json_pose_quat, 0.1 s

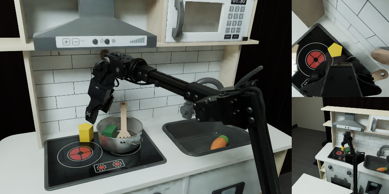R 422 169 85, 35 15 -93, 65 -75 12, 49. Camera -104 294 353, 83 -41 -38, -42 -90 4
{"arm": {"position": [0.422, 0.169, 0.085], "rotation": [0.009, -0.916, -0.351, -0.193], "gripper": 0.049}}

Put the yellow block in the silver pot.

{"arm": {"position": [0.428, 0.180, 0.085], "rotation": [0.014, -0.920, -0.332, -0.206], "gripper": 0.050}}
